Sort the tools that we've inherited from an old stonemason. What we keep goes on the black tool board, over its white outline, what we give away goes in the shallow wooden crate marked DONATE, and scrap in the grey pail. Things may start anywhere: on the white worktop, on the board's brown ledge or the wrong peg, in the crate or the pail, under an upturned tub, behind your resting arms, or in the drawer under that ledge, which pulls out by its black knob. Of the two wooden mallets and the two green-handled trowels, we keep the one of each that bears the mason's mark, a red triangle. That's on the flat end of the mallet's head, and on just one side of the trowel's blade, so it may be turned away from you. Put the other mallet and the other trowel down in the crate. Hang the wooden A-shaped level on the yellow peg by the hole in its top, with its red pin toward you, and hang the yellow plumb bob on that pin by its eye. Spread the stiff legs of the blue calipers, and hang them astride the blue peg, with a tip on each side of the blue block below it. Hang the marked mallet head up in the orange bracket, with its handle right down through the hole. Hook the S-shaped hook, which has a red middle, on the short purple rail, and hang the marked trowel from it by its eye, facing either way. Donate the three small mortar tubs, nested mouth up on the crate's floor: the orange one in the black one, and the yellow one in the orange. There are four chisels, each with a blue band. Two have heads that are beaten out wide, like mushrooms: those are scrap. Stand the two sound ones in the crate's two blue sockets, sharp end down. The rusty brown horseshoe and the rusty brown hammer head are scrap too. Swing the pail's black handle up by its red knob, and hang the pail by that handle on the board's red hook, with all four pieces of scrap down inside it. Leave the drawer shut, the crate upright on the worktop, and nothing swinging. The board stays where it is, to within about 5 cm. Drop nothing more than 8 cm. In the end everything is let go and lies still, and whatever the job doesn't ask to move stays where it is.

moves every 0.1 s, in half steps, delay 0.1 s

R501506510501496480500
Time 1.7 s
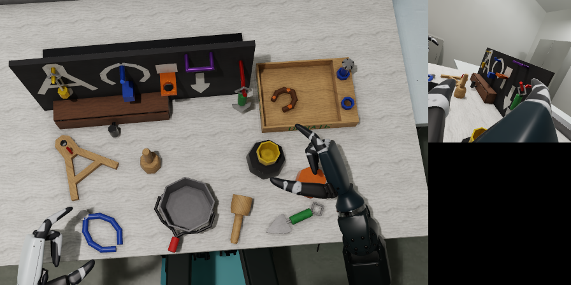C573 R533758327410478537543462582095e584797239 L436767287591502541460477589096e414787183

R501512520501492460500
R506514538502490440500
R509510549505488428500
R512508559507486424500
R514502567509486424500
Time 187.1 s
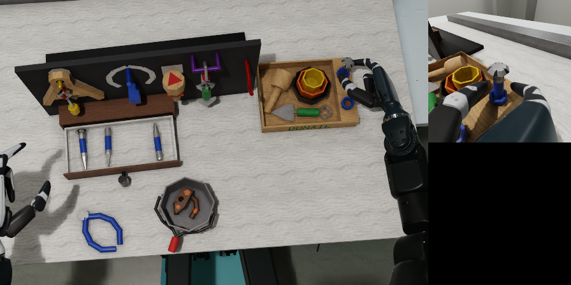C573 R571789383428528564567504574021e595766276 L416747316566535566459443571073e380753208

R492504501500500498482
R494504502500500498487
R496502502502500498491
R496500502502500498491
R496502500500500498491
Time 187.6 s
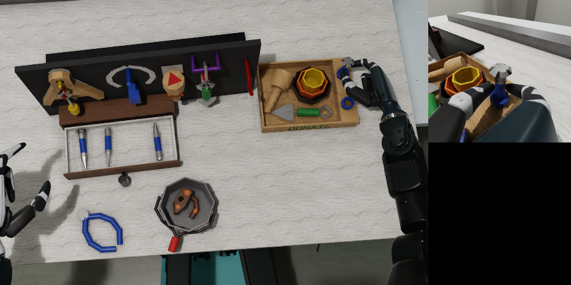C573 R571789383428528564567503574013e594766277 L416747316566535566459443571073e380753208

R496502500
hold
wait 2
R498488500
R498474500
R498460500
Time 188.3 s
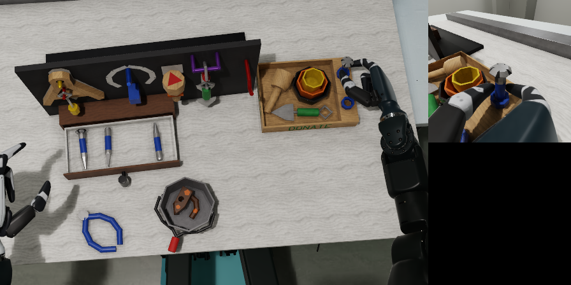C573 R570789383429529564568503574013e594765277 L416747316566535566459443571073e380753208

R500452500
R500446500
R500442500
R489440487504486494491
R477440477509476485491
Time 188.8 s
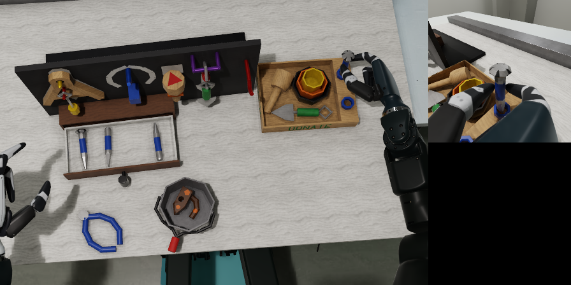C573 R568779382428530562565502576013e599762276 L416747316566535566459443571073e380753208

R457448453514460469491
R442456434515450459491
R429464419515448455491
R425466415517448455491
R418474409517448459491e536452498
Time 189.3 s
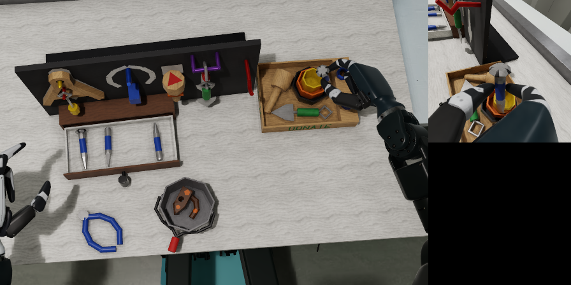C573 R553771369421548538531479593013e606756275 L416747316566535566459443571073e380753208

R416480409514450461491e524452503
R415484411515452459491
R413484412514454461491
R407490410514454463491
R405496410514452465491
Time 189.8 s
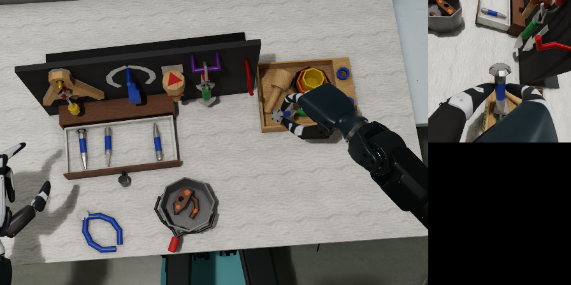C573 R529771344434574510476466591013e607747278 L416747316566535566459443571073e380753208

R403500410514452465491
R399504410512452465491
R395506409512450463491
R393510411514448461491e410480554
R393514411516444461491e394484553
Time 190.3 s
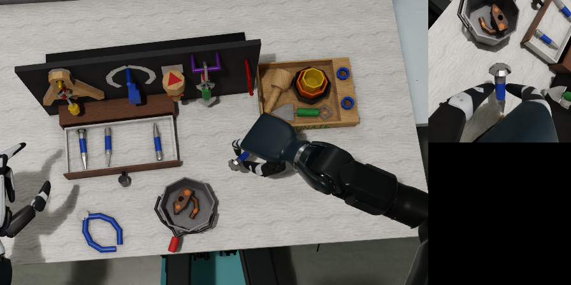C573 R508776323462592497433474570013e595740287 L416747316566535566459443571073e380753208

R392522407514442461491
R405528418512446463491
R414526430512450467491
R437520452510462473491
R452516465507470478491
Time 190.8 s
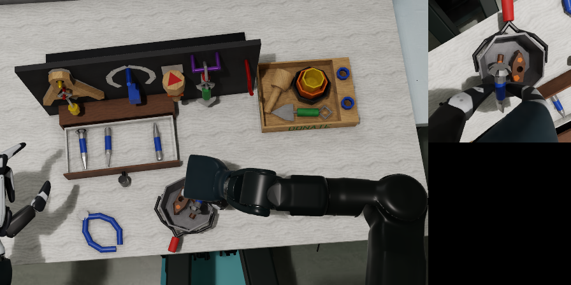C573 R490784306491599496407493537013e574736295 L416747316566535566459443571073e380753208

R473506482505484488491
R490500495502496496491
hold
R504498504
R504498504
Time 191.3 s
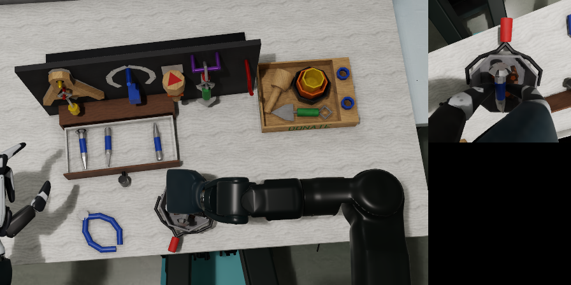C573 R485785302498600498404498527013e565735297 L416747316566535566459443571073e380753208

R504498504
hold
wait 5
R502510502500506500491
R504518504500512502491
R502524500500508502491
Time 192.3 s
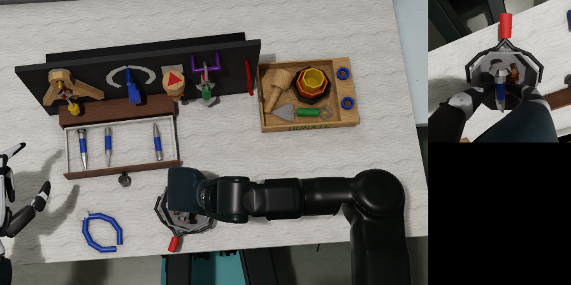C573 R485786304497600499405498532013e565735297 L416747316566535566459443571074e380753208

R502530494
R500530494
R498528496
R498528496
R496528496e499536492
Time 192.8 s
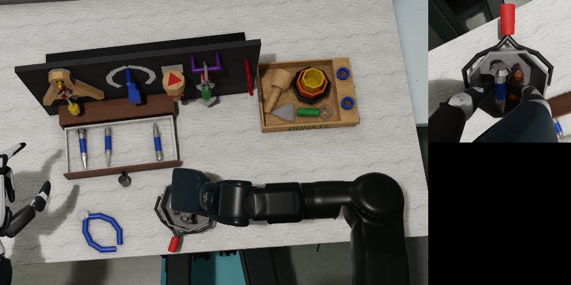C573 R487792304498600499406498533013e566739296 L416747316566535566459443571074e380753208

R496518494e498530494
R497512492
R496504494498500502514
R494498498500500502510
R494496498500500502517
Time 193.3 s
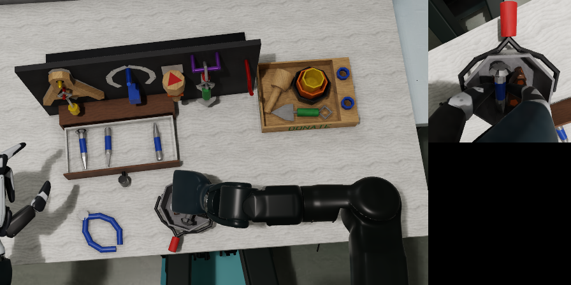C573 R486794304498600499406498533013e566742295 L416747316566535566459443571074e380753208

R494496498500500500513
R494496498500500500508
R494498498
R496498498
R496500498
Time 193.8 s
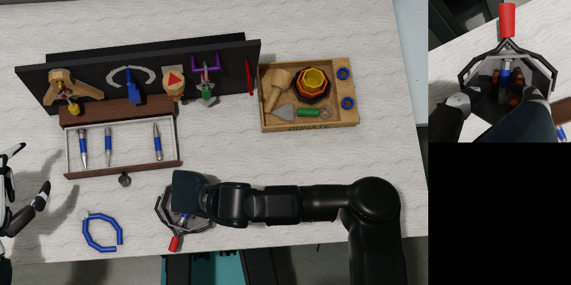C573 R486794304498600499406498533022e566742295 L416747316566535566459443571074e380753208

R496500498
hold
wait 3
R500488500
R500474500
R500454502
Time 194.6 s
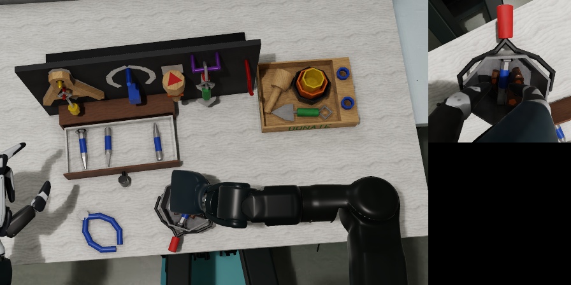C573 R485792303497600498406498533022e565740296 L416747316566535566459443571074e380753208

R500438502
R488422525514492497500
R477414547528484494500
R455430579541478489505
R436450598549472485505
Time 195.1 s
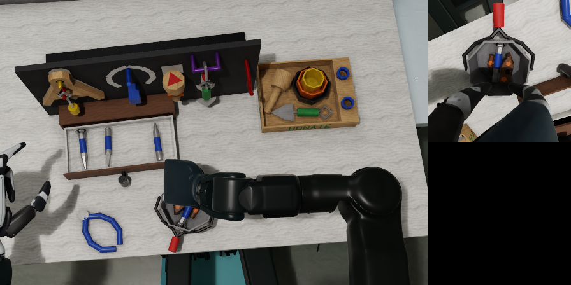C573 R482777311501599513403498525023e560731297 L416747316566535566459443571074e380753208

R429492602549474485505
R430524594545474485505
R447550575533478486500e427496489
R458560558525482488500e439502488
R473548542521486491500
